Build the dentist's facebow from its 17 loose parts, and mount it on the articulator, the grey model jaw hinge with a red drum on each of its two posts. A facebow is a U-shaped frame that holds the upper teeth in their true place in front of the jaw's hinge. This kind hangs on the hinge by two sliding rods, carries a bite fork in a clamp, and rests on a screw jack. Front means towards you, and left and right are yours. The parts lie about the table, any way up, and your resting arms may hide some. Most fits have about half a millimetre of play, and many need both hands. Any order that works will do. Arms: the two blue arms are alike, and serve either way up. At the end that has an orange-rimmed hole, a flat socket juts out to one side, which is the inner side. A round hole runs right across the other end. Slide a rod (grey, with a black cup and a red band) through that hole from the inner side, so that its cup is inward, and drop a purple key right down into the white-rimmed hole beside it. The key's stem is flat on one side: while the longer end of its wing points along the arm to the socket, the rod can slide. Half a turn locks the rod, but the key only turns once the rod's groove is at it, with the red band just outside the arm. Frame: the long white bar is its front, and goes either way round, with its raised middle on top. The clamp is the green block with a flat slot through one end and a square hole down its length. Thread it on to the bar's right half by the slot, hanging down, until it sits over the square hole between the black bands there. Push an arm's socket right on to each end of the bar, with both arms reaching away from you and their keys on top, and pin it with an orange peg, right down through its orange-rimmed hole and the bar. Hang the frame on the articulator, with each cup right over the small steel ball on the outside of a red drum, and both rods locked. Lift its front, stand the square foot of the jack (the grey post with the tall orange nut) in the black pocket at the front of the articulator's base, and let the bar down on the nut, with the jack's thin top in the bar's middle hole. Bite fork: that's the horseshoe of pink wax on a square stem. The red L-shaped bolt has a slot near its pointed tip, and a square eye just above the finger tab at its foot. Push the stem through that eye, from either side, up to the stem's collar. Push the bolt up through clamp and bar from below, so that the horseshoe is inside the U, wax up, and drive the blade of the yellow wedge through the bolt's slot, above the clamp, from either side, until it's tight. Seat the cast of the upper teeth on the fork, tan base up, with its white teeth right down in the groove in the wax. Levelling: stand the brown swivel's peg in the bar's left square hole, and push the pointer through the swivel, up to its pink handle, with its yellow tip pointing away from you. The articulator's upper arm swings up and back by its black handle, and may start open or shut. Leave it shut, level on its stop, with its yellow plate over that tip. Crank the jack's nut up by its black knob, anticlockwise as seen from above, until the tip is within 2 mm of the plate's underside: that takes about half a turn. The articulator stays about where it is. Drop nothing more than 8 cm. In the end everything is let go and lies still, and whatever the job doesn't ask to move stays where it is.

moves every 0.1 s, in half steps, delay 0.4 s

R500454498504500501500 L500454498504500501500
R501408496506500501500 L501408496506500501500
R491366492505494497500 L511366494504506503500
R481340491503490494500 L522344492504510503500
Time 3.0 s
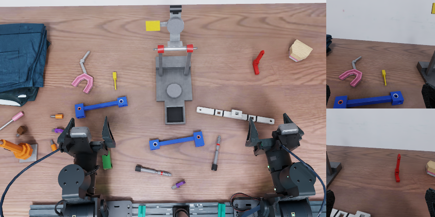C571 R570683306491501600600497509091 L451679304501509600600490500092

R460366487486478489483 L547370486488524510483
R440394481472468485483 L569396480472536517483
R427410479467460482478 L575410477467542523478
R423410478466458484486 L577412477467544525486
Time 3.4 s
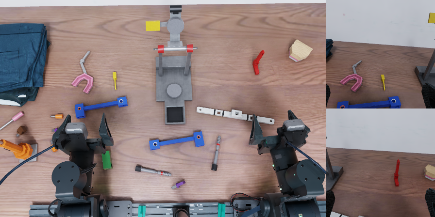C571 R570669305491504599599496510091 L452665304502512599599490499092

R424412480466458484480 L577414477469546525480
R424414480466460486486 L579416478469546525486
R426416481468460486486 L575420479471544523486
R428418481470462488492 L573422481472544521492
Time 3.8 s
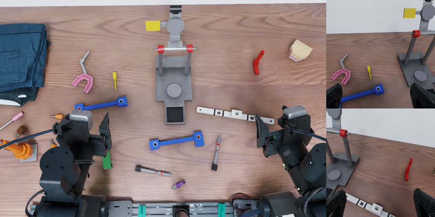C571 R561658299474531591595493529061 L463654299519538590598495482062

R436424484473466491500 L564428481477540516500
R440430485477468494500 L564432481480538511500
R451442487484474497500 L552444481487532506500
R459450491490478500500 L543452485491526503500
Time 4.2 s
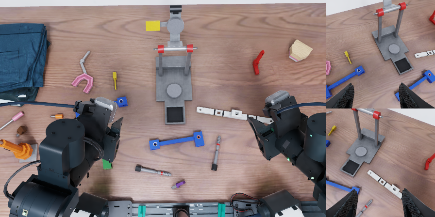C571 R551648294462558572586495550040 L476645294534564569590498457041

R471466493497486504500 L526468490498518500500
R480472496503490505500 L518472493505512497500
R490486500504496503500 L507486495505506497500
R495496505502502502500 L502498500500504498500
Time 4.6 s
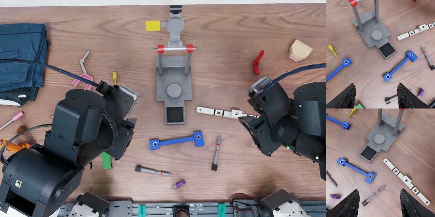C571 R544642291457571556579499562040 L483639292538576552583497444041

R495496505
R495496503 L504498499
R495496503
R493496503
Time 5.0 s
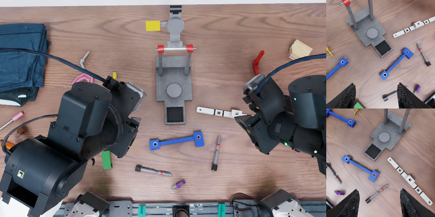C571 R543641291456572554578500563040 L484638292539577551582496442041

R493496503
R493496503
R495496503
R495496503
R495498503
R495496503
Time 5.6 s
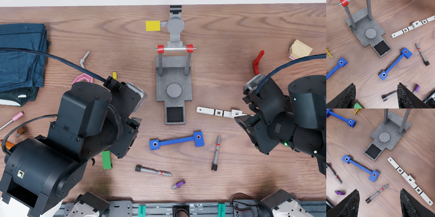C571 R543641291456572554578500563040 L485638292540577550581496441041

R495498503
R495498503
R497498504
R497498504
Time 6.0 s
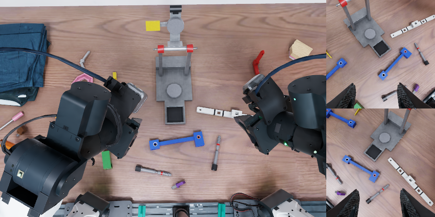C571 R543641291456571554578500563040 L485638292541576550580496441041

R497498504
R497498504
R497498504
R498498502
hold
R535500500500518500495 L464500500502478500495
R569498500500536500495 L427500497500458502495
R611500502498560500493 L383502493500434502493
R638500502498576500495 L357502491500420502495
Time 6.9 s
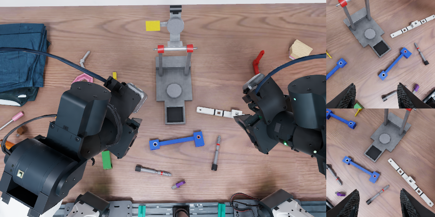C571 R542641292455571554578501563040 L485638292541576550580496440041

R652504503498586500493 L348504489500412502493
R656506504498588498500 L350506487498412502495
R658496504500590498495 L349508491496414501495
R658484504504588499500 L351508493496416499500
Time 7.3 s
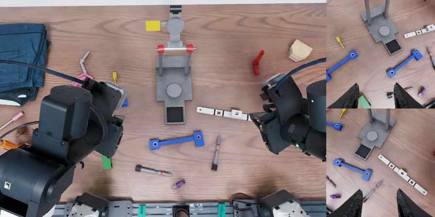C571 R556640292470571564591501541031 L470637292525576560594496465032

R646482500504582499500 L362496489500422500500
R634482500504576499500 L372482487506426503500
R608480499504560499500 L396482491506440503500
R586480497507548497500 L416480491506450503500
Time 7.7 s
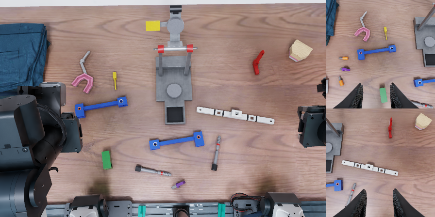C571 R580640294506570571600501491024 L444637292492576565599496516025

R552478495507530497500 L451482491506468503500
R527480495507518497500 L475484493504482503500
R511490496502508498500 L493494495502494502500
R502500498498502500500 L498506498498500500500
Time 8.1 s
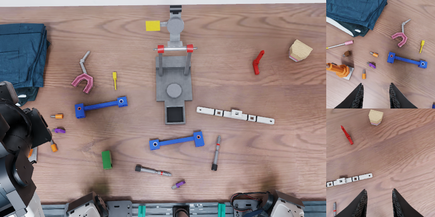C571 R598640295530571564590501457024 L426637292471576559588496548025

L500506498
R504500499 L500506498
R505498497 L500506498
R505498497 L500506498
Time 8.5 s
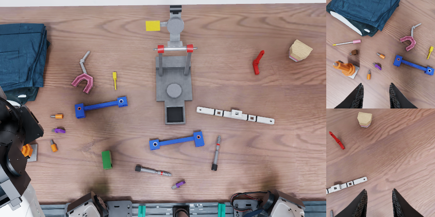C571 R600641296533571562588501453024 L423637292469576557585496552025

R505498497 L500504498
R505498497 L500504498
R505498497 L500504498
R505498497 L500504498
R505498497 L500504498
R503498496 L500504498
L500504498
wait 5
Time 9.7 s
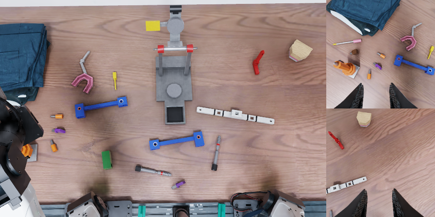C571 R600641296533572562588501452024 L423638292469576557585496552025

hold
L516510525499506496500
R500496500 L530518550496510491500
R500496500 L556520583495520483500
L573516605498522477500
R500496500 L590524610494524475500
R500496500 L603528606492522474500
R500496500 L616528590492520476500
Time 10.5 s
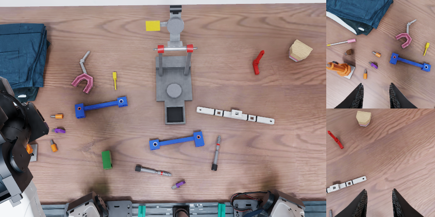C571 R600641295533572561588500452024 L429640297476579557589495545025

R500496500 L625532583492520478500
L634540569489518480500
L638540559487518481500
L641542544485516483500
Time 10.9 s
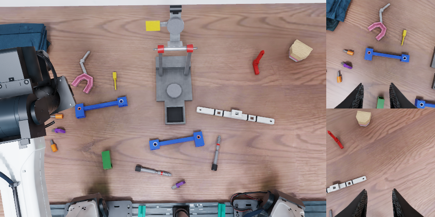C571 R600641295533572561588500452024 L444649314495587550595488529025

L644544534484514485500
L647548520486514487500
L648550510486514489500
L645552496485512491504
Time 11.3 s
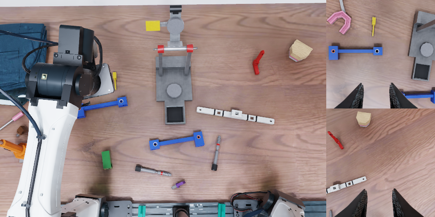C571 R600641295533572561588500452024 L467660323508592539597485516025

L645556485483512493500
L643556473485512495500
L643558465485512495500
L638560454484512497500
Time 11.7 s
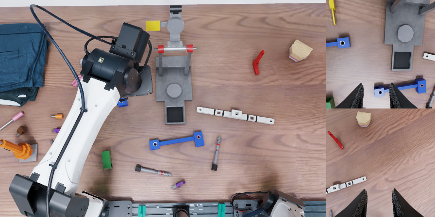C571 R600641295533572561588500452024 L490671323514595526599484505027

L634560445484510499500
L626562433486510501500
L623564425487510504500
L613566415487510504500
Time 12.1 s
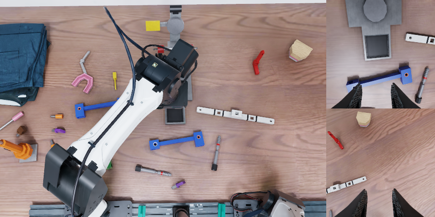C571 R600641295533572561588500452024 L512683316515598514599486495029

L608568410487510506500
L592564409489508506500
L583560411491506506500
L565546430493502503500
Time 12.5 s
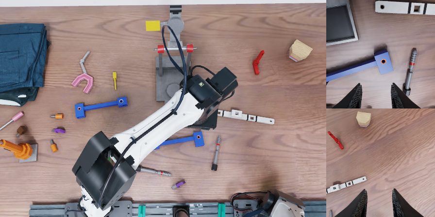C571 R600641295533572561588500452024 L530696302510599503598491485029

L552536446496500501500
L538518472
L526506489
L512508502500494500500
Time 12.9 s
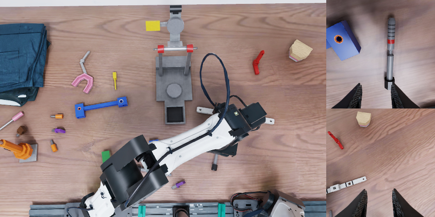C571 R600641295533572561588500452024 L542707286503600496597496476029

L499514508498496502500
L499514506
L502514502
L502514502
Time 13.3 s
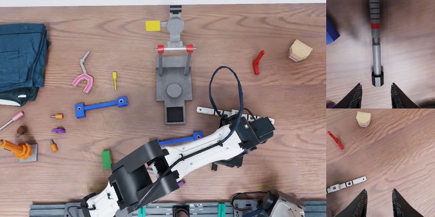C571 R600641295533572561588500452024 L543709282502600495597497476029

L502514502
L502514502
L502514502
L500512502
L500506502
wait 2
L502516502500494500500
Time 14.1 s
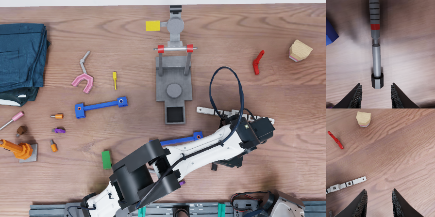C571 R600641295533572561588500452024 L543711282501600495597498476029

L501528504500490500500
L497540504500490502500
L495544503499490504500
L496536501500492502500
L496528499
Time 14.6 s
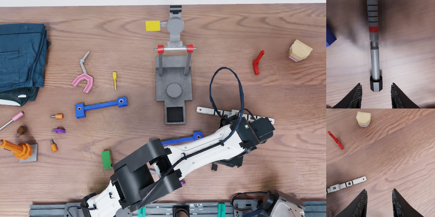C571 R600641295533572561588500452024 L544713283503600495597496477029

L496518499
L498516500
L496512499
L496508499
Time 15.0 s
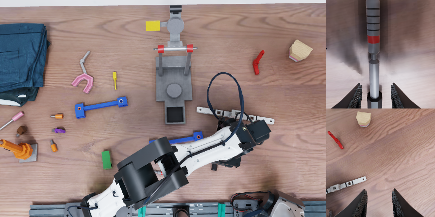C571 R600641295533572561588500452024 L544719283502600495598497480029

L498506500
hold
L498504500500500502500
L498502500500502502500
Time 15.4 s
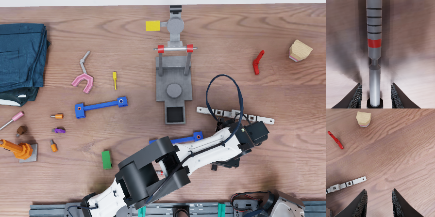C571 R600641295533572561588500452024 L544721283502600495598497480029

hold
hold
hold
hold
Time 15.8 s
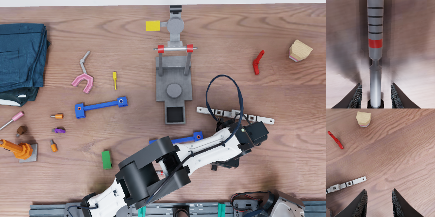C571 R600641295533572561588500452024 L544721283502600495598497480029

L502500500500502500492
L502498502500502500492
L502498500500502498484
L504498503500500498486
L502498500500500500490
L500498500500500500492
L502498502500500500495
L502498502500500498495
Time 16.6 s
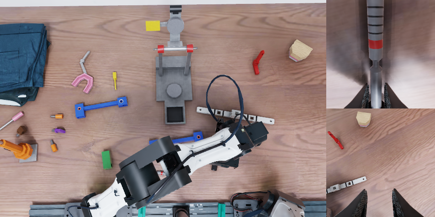C571 R600641295533572561588500452024 L544721283501600495598498479010

L504498503
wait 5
R472512499500484500500 L511450506503500492491
R443526498500468500500 L521402510506500487491
R409552496494448501505 L520386514505492483491
R390574501489436502505 L520380516504484478491
R377588504486428501505 L492398513491468480491
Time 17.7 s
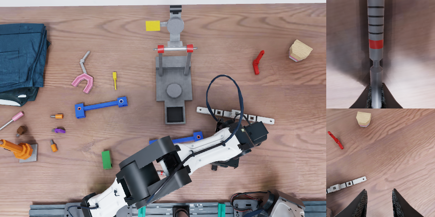C571 R600640295533571562588500453024 L543721283501600495598498479009

R372592501486426501500 L468418508481454482491
R370594497486424499500 L457428511471438481491
R371594493486426499500 L452432508463428479491
R372594491486426498505 L456438506460424474491
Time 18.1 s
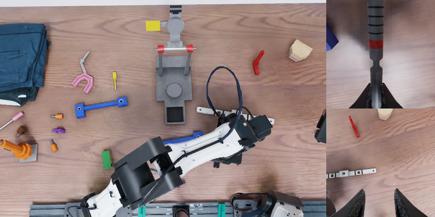C571 R585648293514572568598499481030 L543710284504600493599495485009

R370596489484426497505 L460442505456422472491
R371596485484426497500 L463448503454422471491
R371598483485426495500 L466450506455422469491
R371600481485426493500 L466454506453424469491
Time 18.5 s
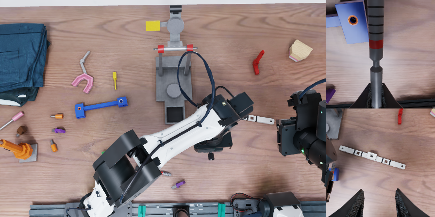C571 R565661292487575564597498523033 L534703290516597481597488520009

R372600477485424493500 L466456506451426469491
R387594474485428493500 L471464505455434469491
R397590471487434494500 L475470504457440470491
R420572471489444496500 L484478499464452473491
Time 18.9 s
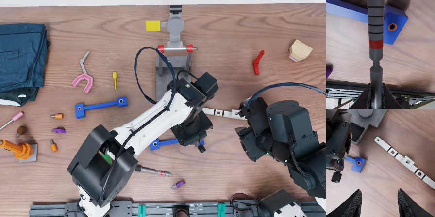C571 R545673292465578552581497559035 L524700294537588471579487560009

R436560470491454496500 L491482496471462479491
R462544473492470497500 L501478492482478485491
R480532476492480497500 L506472491490488488491
R495526483494490497500 L507482493494494491491
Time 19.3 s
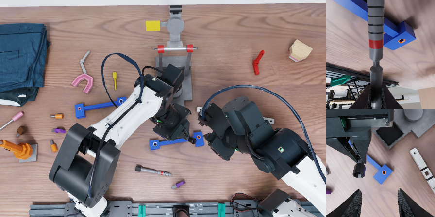C571 R529684292453581535558499582035 L517700298557576470552495585009

R500526488494496497500 L505494493495498493491
R500526488494498497500 L505494493497498495491
R500526488494498497500 L505494493
R500524488494498497500 L503494492
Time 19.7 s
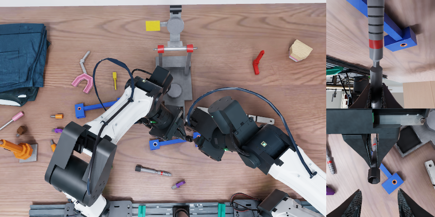C571 R525687291451582529550499587035 L516701297562572469545500589009

R500526488494498497500 L503494492
R500524488494498497500 L503492492
R500524488494498497500 L505492495
R500524488494498497500 L505492495
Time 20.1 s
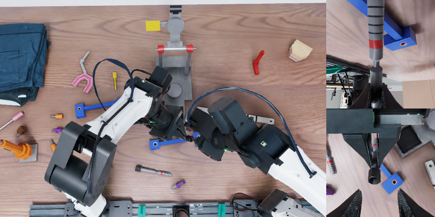C571 R525687291451582529550498587035 L516701297563571469545499589009

R500524488494498497500 L505492495
R500524488494498497500 L505492495
R500520490494498497500 L505492495
R499514494 L505492495
R499508496 L503494494
R499506496 L503494496
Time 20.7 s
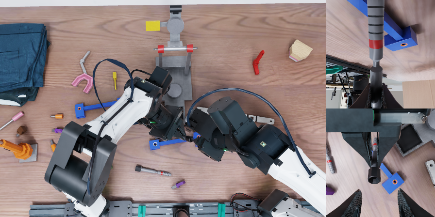C571 R525688290451583529549499587035 L516701297563571469545500589009

R499506496 L503494496
R499506496 L502494498
R498504498 L502494498
R498504498 L500494498
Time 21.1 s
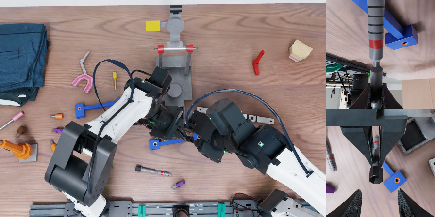C571 R525689289452583528549499587035 L516701297564570468544500590009

R498504498 L502494498
R498504498 L502494498
R498504498 L500494498
R498504498 L502494498
R498504498 L502494498
L500494498
L500494498
L502494498
L502494498
R492512501 L502494498
R486524501502500500500 L500494498
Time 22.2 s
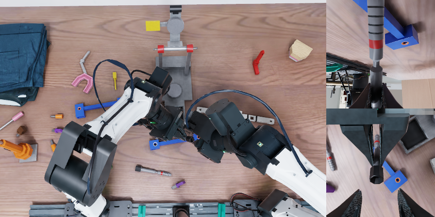C571 R525690289452584527549500587035 L516701297564570468544501590009

R484534501 L502494498
R485536503500504498500 L502494498
R491530506 L500494498
R497524508501506496500 L500494498
R501516508503504496500 L500494498
R500512510 L500494498
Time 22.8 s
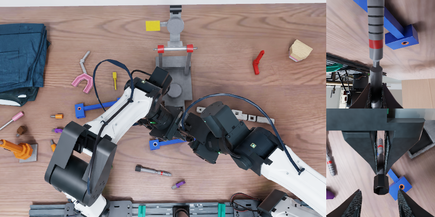C571 R521694289450582527547500588035 L516701297564570468544501590009

R503508509 L500494498
R503506507 L500494498
R505504505 L500494498
R505502505 L502494498
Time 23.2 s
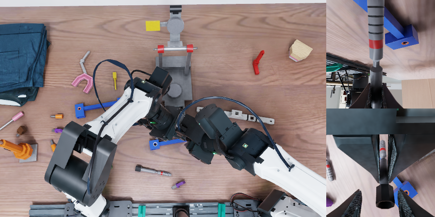C571 R520698290450582527548501588035 L516701297564570468544501590009

R505502505 L502496500
R505500507
R505500507
R503500507
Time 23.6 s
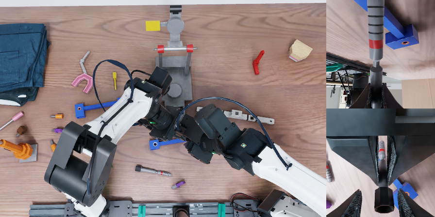C571 R520698290450583527548501588035 L516701297564570468544500590009

R505500507
R505500507
R505498505
R505498505
R505498505
R505498505
R505498507
R503498505
R503486519506506501500
R503472531510508502500
R501472531510508502500
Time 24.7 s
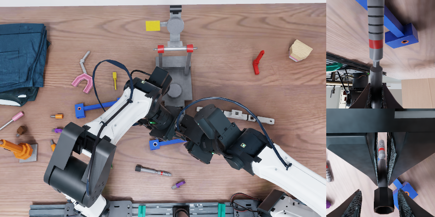C571 R520699290451583527549500587035 L516701297564570468544500590009

R497472526508506503500
R496486509504502503500
R495500493498498502500
R495500493
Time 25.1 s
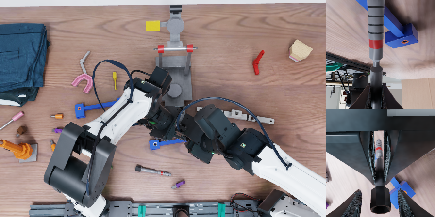C571 R520699291452583529550498587035 L516701297564570468544500590009

hold
hold
hold
R500500500500498500492
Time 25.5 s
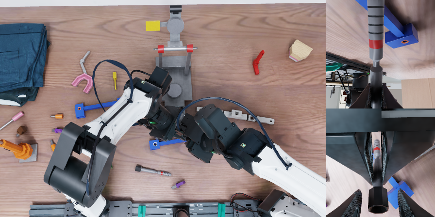C571 R520699291453583529550498587035 L516701297564570468544500590009

R500500500500498500492
R500500500500498500484
R500500500500498500484
R500500500500498500486
R500500500500500500488
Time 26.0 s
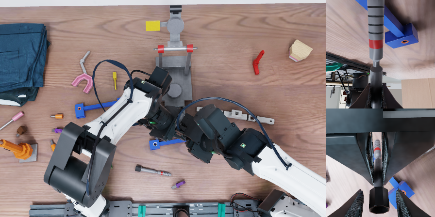C571 R520699291452583529550498587028 L516701297564570468544500590009

R500500500500500500493
R500500500500500500493
R500500500500498500493
hold
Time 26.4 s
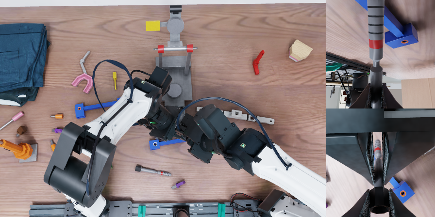C571 R520699291452583529550498587016 L516701297564570468544500590009

hold
hold
L500498500500500500514
L500498500500500500514
L500498500500500500511
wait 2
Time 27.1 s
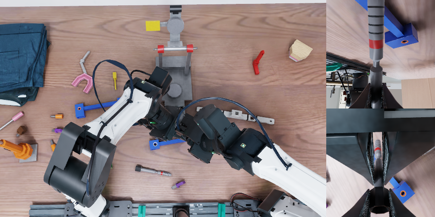C571 R520699291452583529550498587016 L516701297564570468544500590011

hold
hold
hold
hold
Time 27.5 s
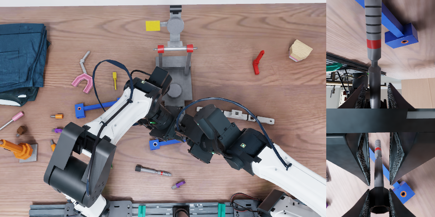C571 R520699291452583528549498587016 L516700297564570468544500590022

hold
R521470528503514505490 L489466514507500497500
R541442554507526507490 L477432528511500494500
R560426574509536508490 L455446514513504498500
R562414584514538511490 L440480497513510504500
R556432571511532508490 L419524467516528515509
R547456555506526503490 L403550454522544522509
R524466535504516503490 L398570467528566527511
R508472524506508503490 L401580488532584528507
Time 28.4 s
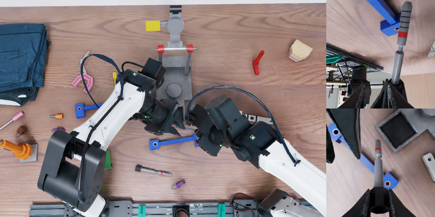C571 R529694299457583536563499578016 L511691298565570471543497590022

R501478516506504503490 L417586509528600527508
R499478514506504503490 L431588524522608526505
R499478514506504503490 L452576540516604521500
R499478514506504503490 L466566551509596518500
